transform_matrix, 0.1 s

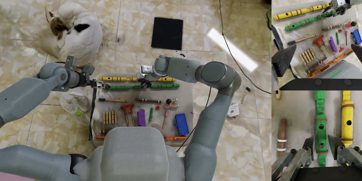R 500 -52 23, -1 34 -94, 100 2 -1, 27. L 405 153 278, 18 -50 -85, -35 -84 42, 101. Camera -4 -2 1285, 35 -1 -94, -1 -100 0
right matrix: -0.017 1.000 -0.014 0.500 0.941 0.020 0.339 -0.052 0.339 -0.008 -0.941 0.023; gripper: 0.027
left matrix: 0.917 -0.354 0.184 0.405 -0.223 -0.837 -0.500 0.153 0.331 0.418 -0.846 0.278; gripper: 0.101

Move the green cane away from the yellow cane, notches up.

right matrix: -0.016 1.000 -0.011 0.500 0.941 0.019 0.339 -0.049 0.339 -0.005 -0.941 0.016
